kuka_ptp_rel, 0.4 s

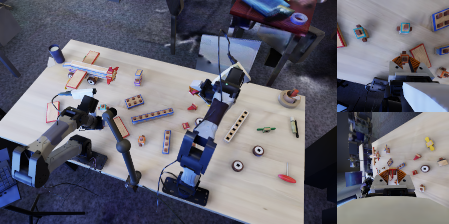R joints -10 88 87 -64 -49 9, 356 -166 263, 40 69 -60, 6 -68 -73, 30. L joints -1 40 23 -52 -4 -22, 161 256 39, 36 6 -93, 33 -94 7, 31. Camera -246 -248 1037, 51 17 -85, 32 -95 0

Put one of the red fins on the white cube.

R: GRIP(0.0)
L: PTP_REL {A1 0.99, A2 0.09, A3 0.12, A4 0.06, A5 0.44, A6 0.87}
L: GRIP(0.0)
